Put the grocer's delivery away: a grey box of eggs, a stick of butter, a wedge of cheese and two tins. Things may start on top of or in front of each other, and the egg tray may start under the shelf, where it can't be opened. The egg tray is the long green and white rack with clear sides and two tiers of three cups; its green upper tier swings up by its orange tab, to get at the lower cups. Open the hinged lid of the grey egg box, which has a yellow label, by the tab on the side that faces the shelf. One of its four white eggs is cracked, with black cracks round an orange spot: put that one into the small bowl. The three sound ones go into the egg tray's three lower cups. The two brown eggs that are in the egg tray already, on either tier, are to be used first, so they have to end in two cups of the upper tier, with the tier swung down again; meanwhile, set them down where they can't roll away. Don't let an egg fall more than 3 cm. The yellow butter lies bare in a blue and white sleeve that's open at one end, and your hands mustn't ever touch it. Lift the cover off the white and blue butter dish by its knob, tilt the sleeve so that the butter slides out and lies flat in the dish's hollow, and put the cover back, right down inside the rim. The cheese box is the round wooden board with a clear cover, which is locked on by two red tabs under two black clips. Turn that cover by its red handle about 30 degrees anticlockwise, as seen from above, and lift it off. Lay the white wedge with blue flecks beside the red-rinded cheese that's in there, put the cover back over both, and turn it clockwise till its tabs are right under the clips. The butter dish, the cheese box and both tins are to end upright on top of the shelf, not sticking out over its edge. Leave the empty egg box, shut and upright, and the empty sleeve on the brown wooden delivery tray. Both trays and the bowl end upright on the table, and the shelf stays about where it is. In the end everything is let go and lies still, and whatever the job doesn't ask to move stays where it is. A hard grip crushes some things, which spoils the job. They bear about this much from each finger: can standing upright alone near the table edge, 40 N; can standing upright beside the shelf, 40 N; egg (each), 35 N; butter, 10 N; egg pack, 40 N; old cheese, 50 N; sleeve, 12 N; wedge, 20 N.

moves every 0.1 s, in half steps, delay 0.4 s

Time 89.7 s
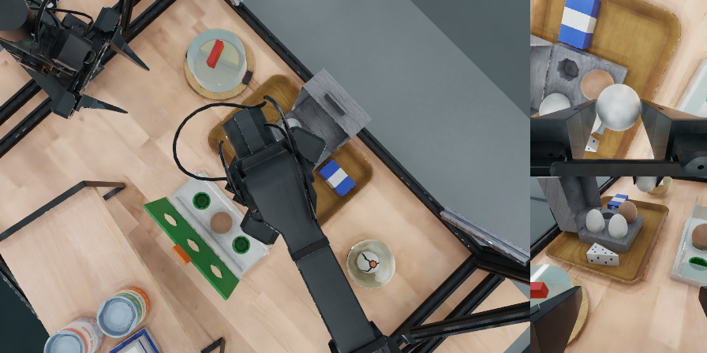C586 R443640294580547463458500409079 L507651253513599503448509415043

L466504458490574513500
L469504458489574511500
L466508458487574510500
L467508459486574509500
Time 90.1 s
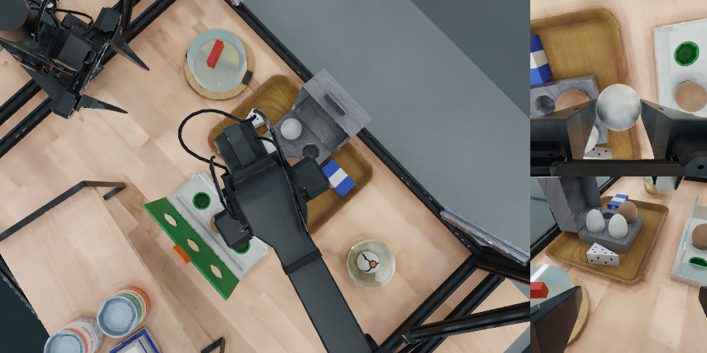C586 R443640294580547463458500409079 L501652244504600493413500452043

L467510459486574506500
L467512459486572503500
L469518460484572501500
L470518462486572500500
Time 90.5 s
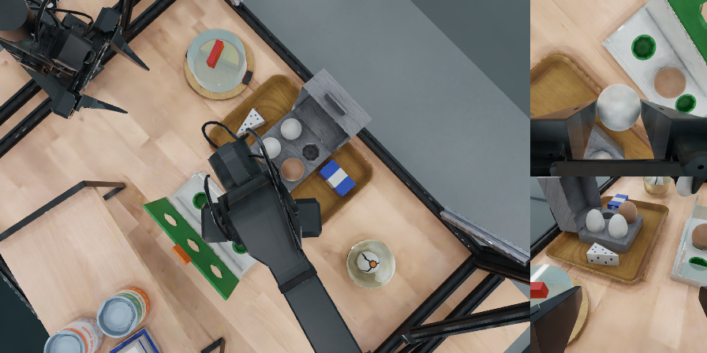C586 R443640294580547463458500409079 L494653236493599487400493502043

L477520472490564499500
L482522479493554499500
L490520487494540497500
L493516493496530499500
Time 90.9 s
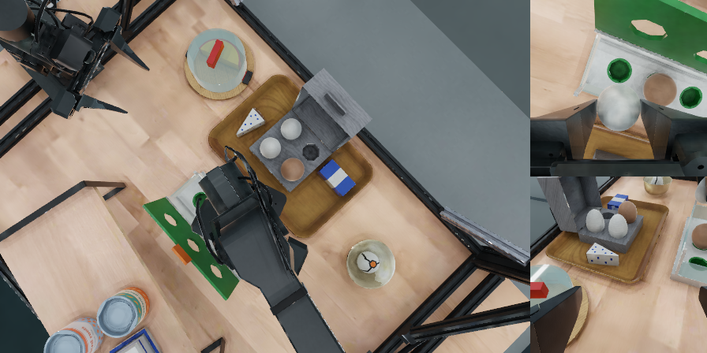C586 R443640294580547463458500409079 L488656228485598484414495551043

L499510499499516499500
hold
hold
hold
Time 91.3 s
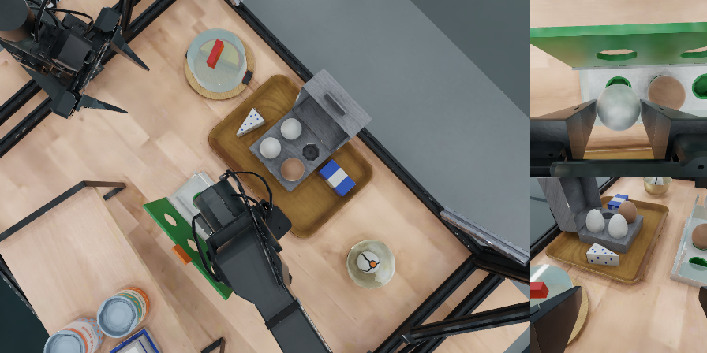C586 R443640294580547463458500409079 L485660224482597486437500577043

hold
L497512500
L499528501
L499540501
L499542501
L500540500
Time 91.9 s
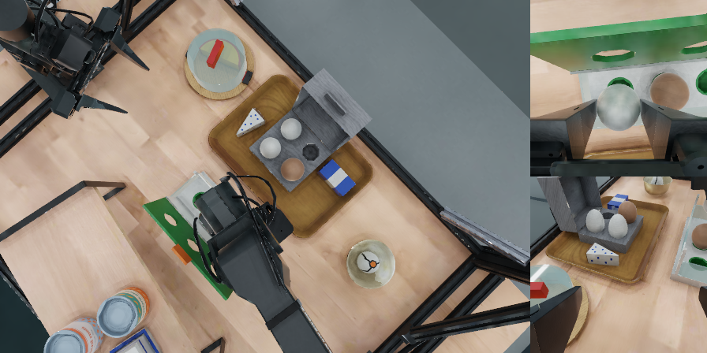C586 R443640294580547463458500409079 L485661224482597486440500580043

L500534500
L499524501
L499520501
L499510501499498501514
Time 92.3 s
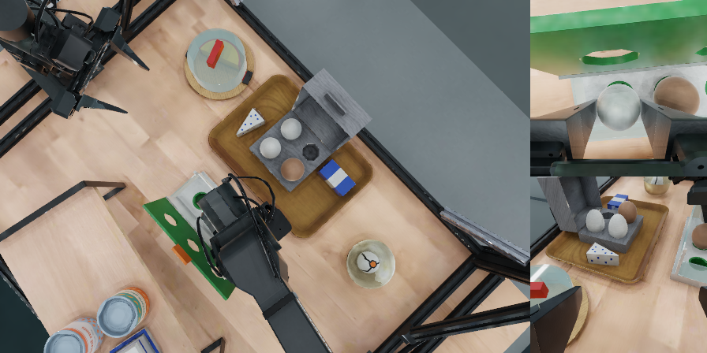C586 R442640294580547463458500409079 L485668224482597487440500580043

L500504500499498501508
hold
hold
hold
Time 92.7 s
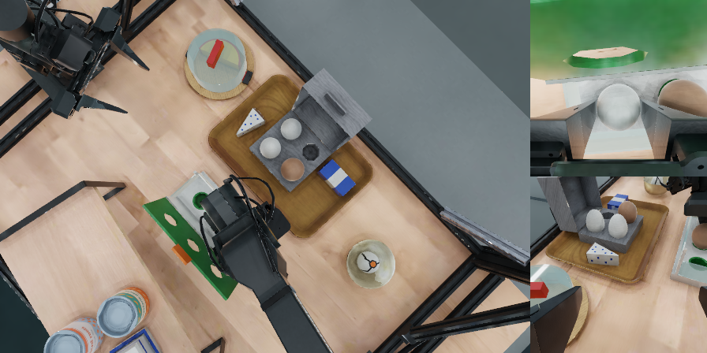C586 R442640294580547463458500409079 L485672224482597487440500580043

hold
hold
L500478500
L501458499
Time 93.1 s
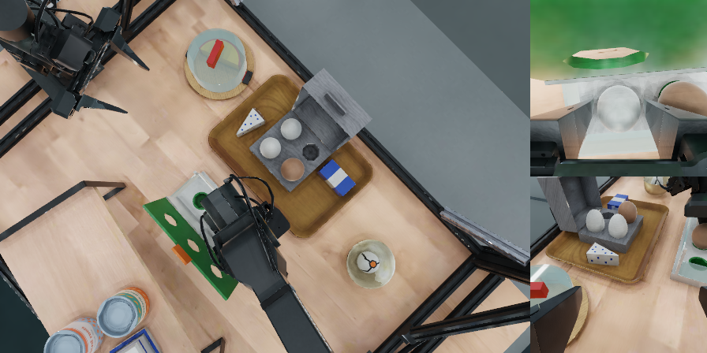C586 R442640294580547463458500409079 L485673224481597486439500579051

R520502491503498508475 L500438500
R538504487503494517475 L501432499503498500500
R571510474506488531485 L516438493514480497500
R595522467511484545500 L528446486525464494500
R610524460513482552500 L551456474534448491500
R613524460513480555500 L568460466538440490500
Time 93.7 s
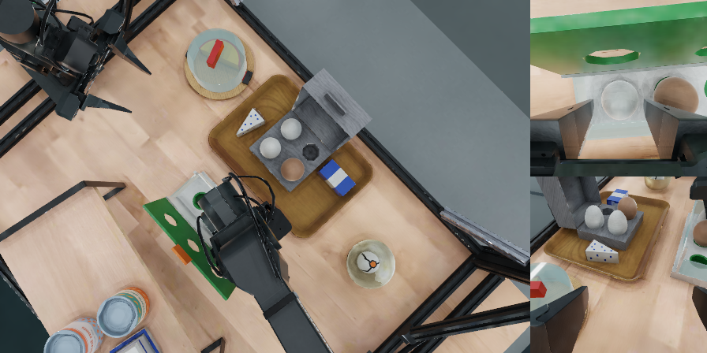C586 R444641293579549464458500409071 L485666224481597486439500580051

R613520460513480555500 L576466460540436489500
R610522463514480554500 L576468460540436489500
R609522462513480555500 L576472460540436489529
R606524462514480557500 L578474459541436490529
